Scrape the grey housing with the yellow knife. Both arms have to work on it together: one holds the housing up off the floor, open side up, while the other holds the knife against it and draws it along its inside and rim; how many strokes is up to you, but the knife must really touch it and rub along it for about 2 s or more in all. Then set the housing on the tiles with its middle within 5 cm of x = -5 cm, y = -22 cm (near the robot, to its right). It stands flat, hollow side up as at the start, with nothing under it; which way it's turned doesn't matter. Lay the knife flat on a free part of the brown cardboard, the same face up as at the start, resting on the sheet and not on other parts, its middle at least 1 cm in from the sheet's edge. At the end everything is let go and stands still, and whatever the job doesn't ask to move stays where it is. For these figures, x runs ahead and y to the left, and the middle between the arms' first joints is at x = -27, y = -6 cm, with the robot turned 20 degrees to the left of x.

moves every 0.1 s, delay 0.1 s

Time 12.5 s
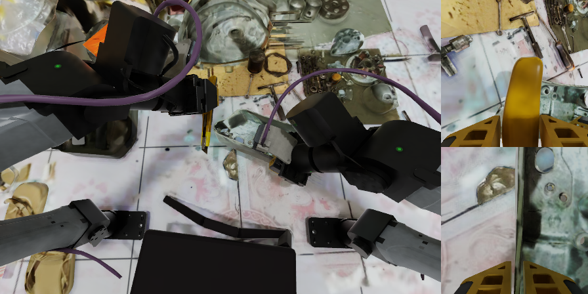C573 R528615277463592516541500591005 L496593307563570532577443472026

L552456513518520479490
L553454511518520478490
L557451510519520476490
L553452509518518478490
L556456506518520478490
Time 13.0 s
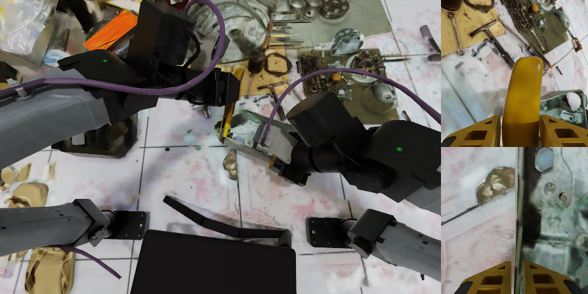C573 R528615277463592516541500591005 L509594312576560525564438455026

L558456504519521477490
L551454503517518479490
R499499501 L544463499516516481490
R499499501 L536467496514513482490
L534471496514512483490
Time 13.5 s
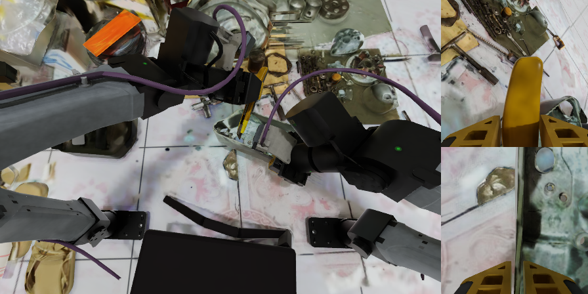C573 R527615277463592516541500591005 L520595313585550519551436442026

L528473495511510486490
L522479493509509488490
L518483491508507489490
L517485491507507490490
L517486491507507491490
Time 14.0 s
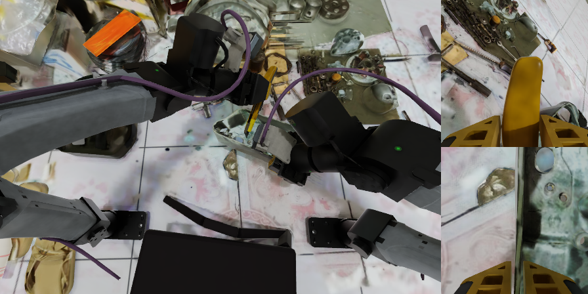C573 R527615277463592516541500591005 L524597313587545518546436438026

L517484492507506491490
L516483492507506490490
L516484492507506490490
L516483493507506491490
L516482494506505491490
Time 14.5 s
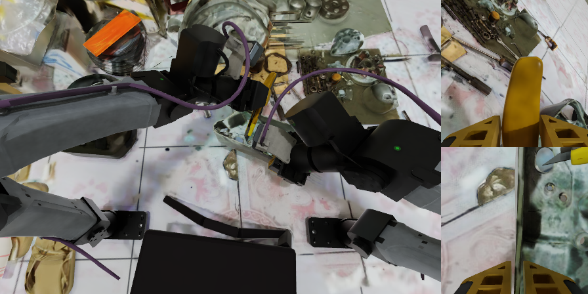C573 R527615277464592516541501591005 L524599312588544518545436437026

L515481494505505492490
L514482494505505492490
L514482494505505493490
L514482494505505493490
L512483495504505493490
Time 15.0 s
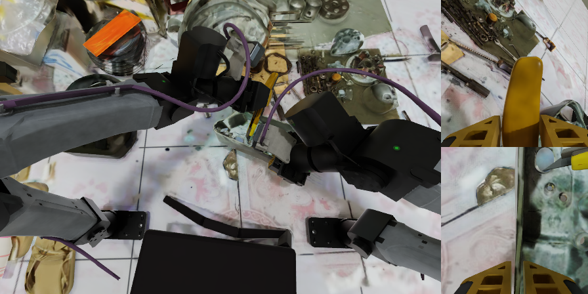C573 R527615277464592516542501591005 L526599311589542517542436435026

L509483497504503494490
L506485500503502495490
L504489501502501497490
L502492501
L501493501
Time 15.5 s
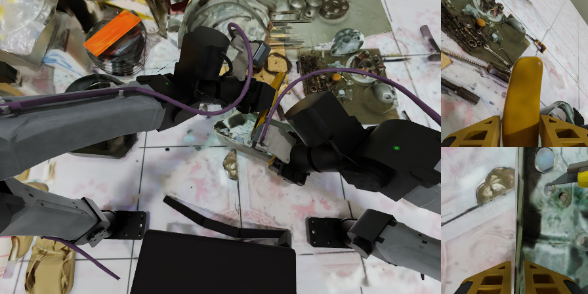C573 R527615277464592516541500591005 L528597310591538515538436433026

L501494502
L501494502
L501495502
L500497501
hold
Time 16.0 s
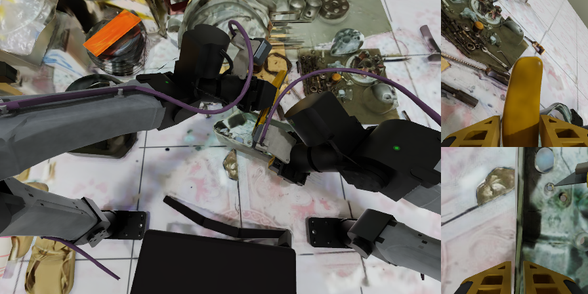C573 R527615277464592516541500591005 L528595311592537515537437432026

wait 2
L494505492499501501490
L489511484498502502490
L485511483498502502490
L481509484499502502490
L481501491
L480497497
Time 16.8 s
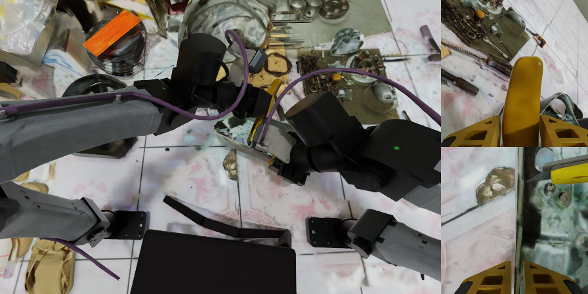C573 R527615277464592516541500591005 L526598308591539513537436433026

L478499500
L476503502
L475506503
L475506502
L475506500
